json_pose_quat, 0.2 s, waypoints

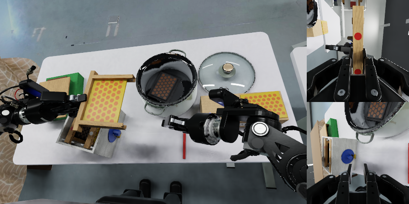R 316 -131 197, 22 73 -65, -2 -66 -75, 27. L 338 89 318, 21 -97 8, 1 8 100, 20. Camera 166 -195 726, 38 20 -90, 10 -98 -18
{"right": {"position": [0.316, -0.131, 0.197], "rotation": [0.406, -0.907, 0.055, -0.097], "gripper": 0.027}, "left": {"position": [0.338, 0.089, 0.318], "rotation": [0.731, 0.674, 0.081, 0.071], "gripper": 0.020}}

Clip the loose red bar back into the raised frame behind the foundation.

{"right": {"position": [0.312, -0.141, 0.150], "rotation": [0.298, -0.949, 0.033, -0.096], "gripper": 0.029}, "left": {"rotation": [0.731, 0.674, 0.081, 0.072], "gripper": 0.000}}
